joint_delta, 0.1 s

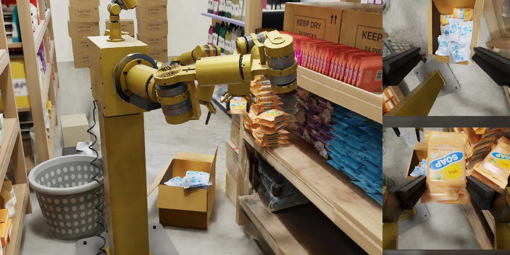R joints 16 37 8 -115 95 69 19, 393 -179 179, 30 55 -78, 88 -48 0, 67. L joints 11 96 -24 -63 -73 124 -140, 372 203 9, -13 25 -96, 84 -49 -24, 86. Camera -385 -1592 687, 35 87 -34, 93 -38 0

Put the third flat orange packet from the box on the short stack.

R546423528502579545430459 L502504503504500498503501
